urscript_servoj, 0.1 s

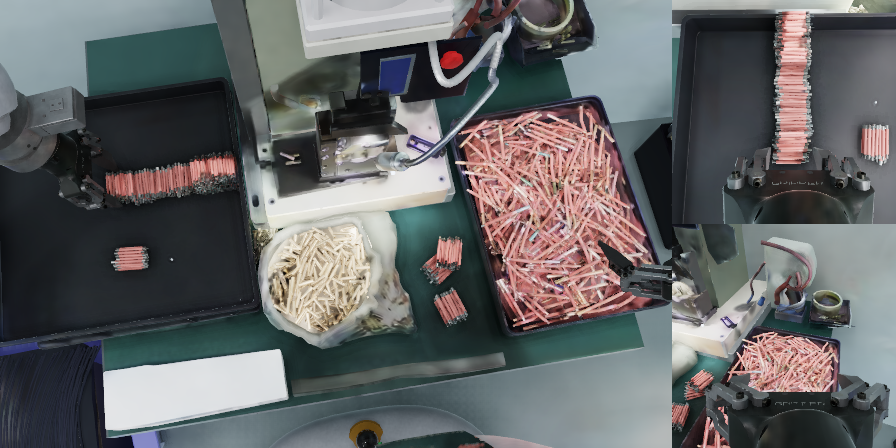R joints -120 72 70 135 19 -31 -38, 303 -332 169, 78 24 -57, 29 -96 0, 102. L joints 139 50 -50 -76 -57 -2 42, 498 308 54, 0 -26 -97, -100 0 0, 52. Camera 100 65 1012, 29 -5 -95, -16 -99 0
servoj([-2.0995, 1.2640, 1.2258, 2.3511, 0.3396, -0.5445, -0.6691]) # right
rq_move(0) # right
servoj([2.4305, 0.8659, -0.8809, -1.3329, -1.0009, -0.0435, 0.7375]) # left
rq_move(125) # left

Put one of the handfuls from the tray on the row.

servoj([2.3599, 0.8208, -0.8642, -1.4071, -1.0306, 0.0357, 0.7204]) # left
rq_move(122) # left
